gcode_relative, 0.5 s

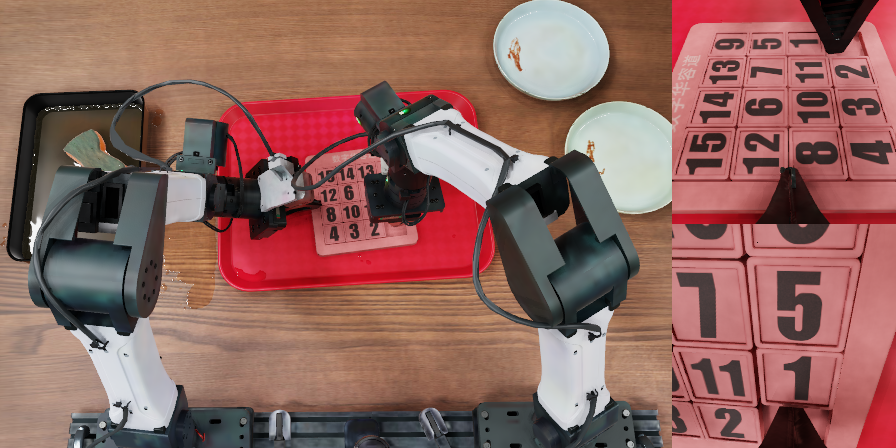R 301 -55 23, -15 6 -99, 11 -99 -7, 0. L 324 67 27, 9 -85 -52, -100 -10 0, 0. Camera 14 28 918, 30 0 -95, -2 -100 -1

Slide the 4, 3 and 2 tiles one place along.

T1 G91 G1 X-18.8 Y21.5 Z37.7 A9.0 B-0.6 C0.3 S0.0
T2 G91 G1 X0.0 Y0.0 Z0.0 A-0.1 B0.3 C0.0 S0.0
